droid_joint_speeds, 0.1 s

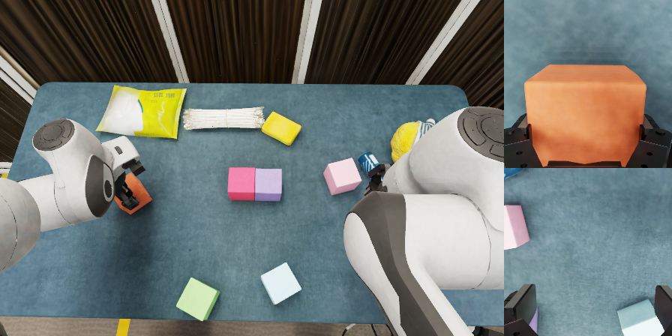R joints 1 -29 -1 -151 0 123 41, 378 -253 265, 1 0 -100, -100 -7 -1, 85. L joints -9 15 14 -139 -10 154 21, 494 308 64, 2 -1 -100, -79 -61 -1, 62. Camera 225 -29 858, 39 1 -92, 0 -100 -1

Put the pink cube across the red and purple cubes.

[0.01, 0.39, -0.03, 0.12, 0.02, 0.28, -0.09, 0.00, -0.09, 0.00, -0.13, 0.04, 0.06, -0.01, 0.15, 0.53]
